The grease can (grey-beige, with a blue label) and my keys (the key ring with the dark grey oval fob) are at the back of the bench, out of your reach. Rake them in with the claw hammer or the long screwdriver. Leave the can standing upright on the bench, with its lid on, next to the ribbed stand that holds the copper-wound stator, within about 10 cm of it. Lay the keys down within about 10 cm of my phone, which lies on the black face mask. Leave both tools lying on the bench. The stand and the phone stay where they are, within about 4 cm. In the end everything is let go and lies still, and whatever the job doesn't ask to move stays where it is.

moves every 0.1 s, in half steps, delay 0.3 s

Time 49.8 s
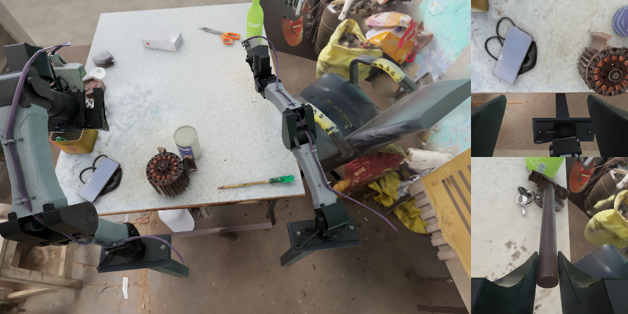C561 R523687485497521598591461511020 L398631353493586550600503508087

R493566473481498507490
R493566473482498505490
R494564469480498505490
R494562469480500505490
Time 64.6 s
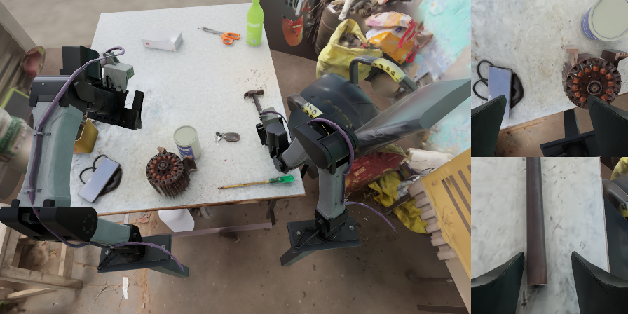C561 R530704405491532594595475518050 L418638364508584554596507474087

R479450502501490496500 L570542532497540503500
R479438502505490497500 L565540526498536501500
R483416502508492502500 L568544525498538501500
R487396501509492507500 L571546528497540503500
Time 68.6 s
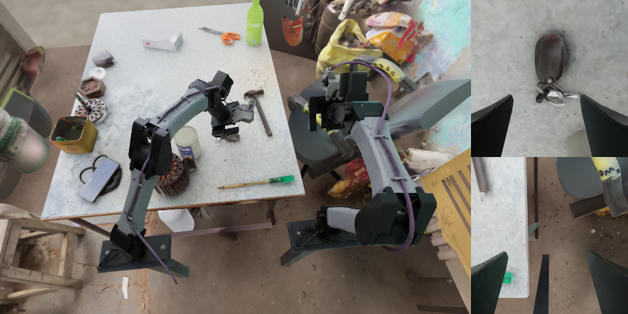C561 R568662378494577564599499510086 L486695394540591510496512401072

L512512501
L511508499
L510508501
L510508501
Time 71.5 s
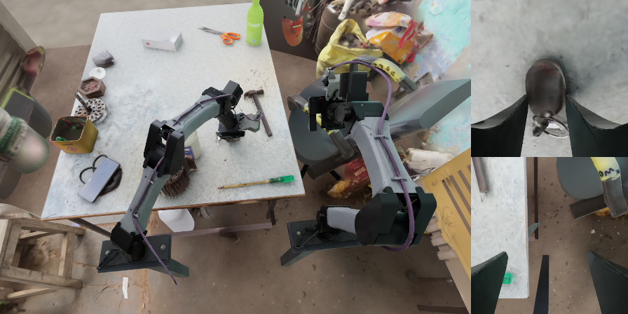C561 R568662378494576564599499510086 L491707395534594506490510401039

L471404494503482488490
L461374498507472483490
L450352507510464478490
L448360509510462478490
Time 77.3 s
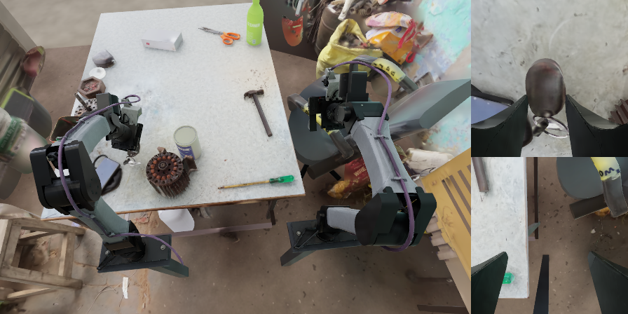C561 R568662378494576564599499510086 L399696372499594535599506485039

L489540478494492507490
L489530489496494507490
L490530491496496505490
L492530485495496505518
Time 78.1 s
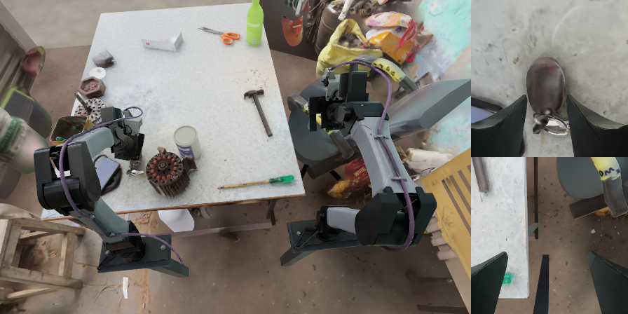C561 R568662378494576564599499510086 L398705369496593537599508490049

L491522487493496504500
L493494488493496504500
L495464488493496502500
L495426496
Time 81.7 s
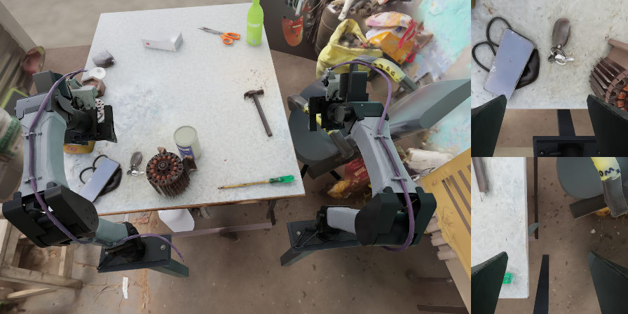C561 R568662378494576564599499510086 L392656359495590544600500510086

done
